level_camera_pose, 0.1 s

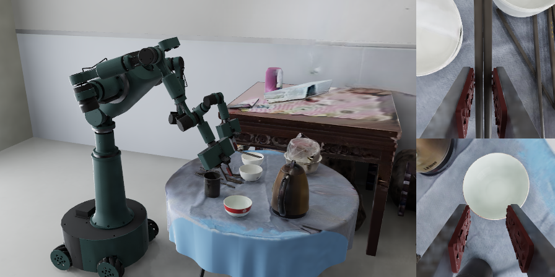R 81 707 1485, 44 89 -14, -70 23 -68, 27. L 140 756 1926, 29 93 -21, -61 1 -79, 12. Camera 880, 0 34 94, 100 0 0
R520677621544589486430523432027 L535689731529593479439501421012

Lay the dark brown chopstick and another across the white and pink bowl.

R520677621544589485430523433027 L550697743531593479442500418000
